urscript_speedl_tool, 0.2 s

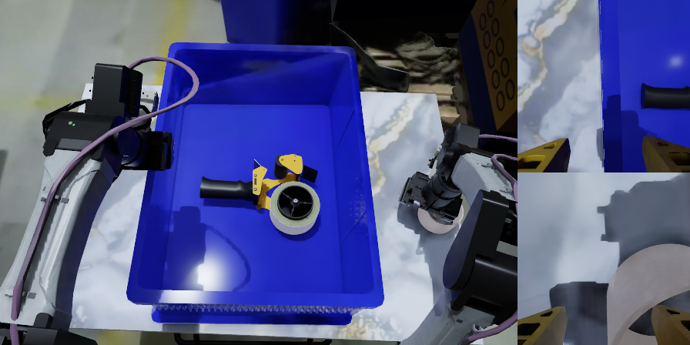R 370 845 361, 5 99 10, 91 0 -42, 56. L -192 629 372, 0 89 45, 100 1 -2, 48. Camera 871, 1 88 47, 100 -1 0

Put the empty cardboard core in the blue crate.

speedl(in_tool([0.000, 0.006, 0.004, -0.03, 0.00, 0.00]), a=5) # right
rq_move(120) # right
speedl(in_tool([0.000, 0.000, 0.000, 0.00, 0.00, 0.00]), a=5) # left
rq_move(126) # left
